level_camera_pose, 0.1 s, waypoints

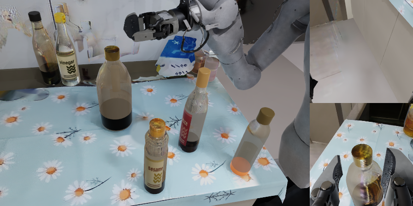R -42 249 550, -89 12 -44, -45 0 89, 50. L 281 367 8, -95 25 17, 17 -2 98, 121. Camera 546, 4 65 76, 100 -6 0
R490562387411512456455500589050 L570592252405525517517498598121

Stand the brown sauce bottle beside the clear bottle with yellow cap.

R490562388411512456455500590051
